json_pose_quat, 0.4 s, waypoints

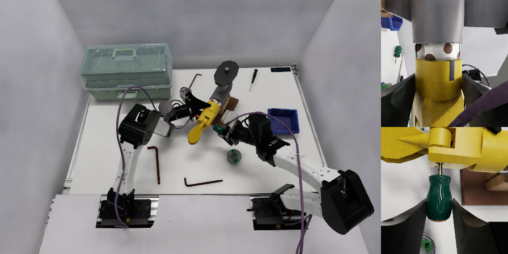R 276 -87 141, 52 76 -39, 85 -49 19, 34. L 377 -42 148, 21 -97 15, 11 18 98, 62. Camera -167 25 946, 50 2 -87, -1 -100 -2
{"right": {"position": [0.276, -0.087, 0.141], "rotation": [0.204, -0.693, -0.462, -0.515], "gripper": 0.034}, "left": {"position": [0.377, -0.042, 0.148], "rotation": [0.759, 0.640, 0.116, 0.027], "gripper": 0.062}}

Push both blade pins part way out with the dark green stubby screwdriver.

{"right": {"position": [0.268, -0.096, 0.109], "rotation": [0.219, -0.693, -0.449, -0.520], "gripper": 0.000}, "left": {"position": [0.376, -0.042, 0.150], "rotation": [0.761, 0.639, 0.115, 0.020], "gripper": 0.057}}
